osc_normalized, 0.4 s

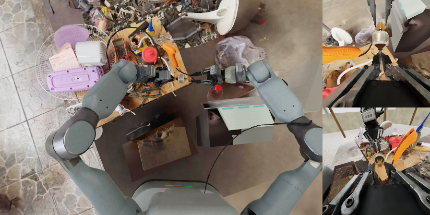R 593 -33 90, 3 91 -41, 100 -4 -1, 28. L 596 52 61, 14 -71 -69, -99 -4 -16, 7. Camera 278 107 1055, 17 0 -99, 2 -100 0

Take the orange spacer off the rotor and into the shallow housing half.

[-0.006, -0.085, 0.035, 0.000, 0.000, 0.000, 1.00, 0.009, 0.005, 0.001, 0.003, -0.007, 0.006, 1.00]
